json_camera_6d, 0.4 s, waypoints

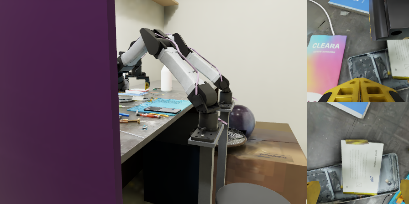R -95 -81 1302, 0 90 43, 100 -1 3, 91. L -178 -60 1233, -2 41 91, 100 0 2, 0. Camera 250, -1 -98 -20
{"right": {"position": [-0.095, -0.081, 1.302], "rotation": [-0.036, -0.427, 0.904, 0.999, -0.013, 0.034], "gripper": 0.091}, "left": {"position": [-0.178, -0.060, 1.233], "rotation": [-0.013, -0.911, 0.412, 1.000, -0.003, 0.024], "gripper": 0.000}}

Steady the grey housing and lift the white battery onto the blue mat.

{"right": {"position": [-0.095, -0.079, 1.306], "rotation": [-0.025, -0.433, 0.901, 1.000, -0.021, 0.017], "gripper": 0.092}, "left": {"position": [-0.177, -0.055, 1.236], "rotation": [-0.010, -0.912, 0.410, 1.000, -0.008, 0.006], "gripper": 0.000}}
